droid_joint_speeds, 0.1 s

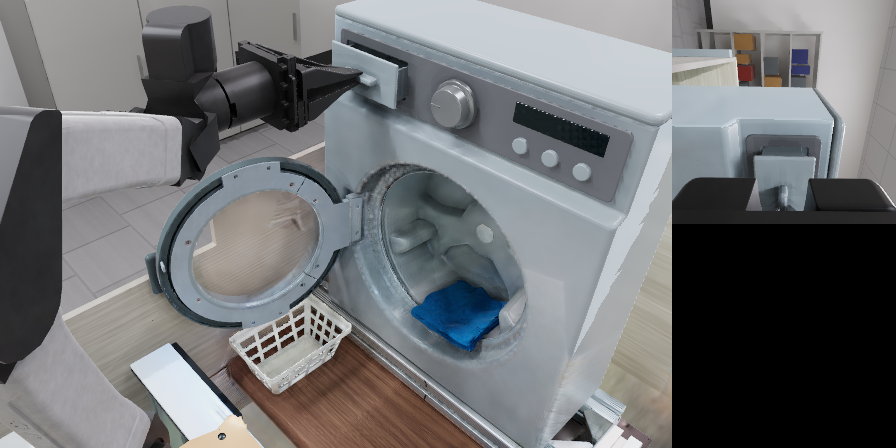R joints 37 75 49 26 38 -90, 386 120 425, 100 -1 -1, 1 1 100, 5. Camera -41 -324 688, 54 59 -60, 74 -67 0

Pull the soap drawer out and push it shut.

[-0.05, 0.08, 0.06, 0.03, -0.05, 0.00, 1.00]
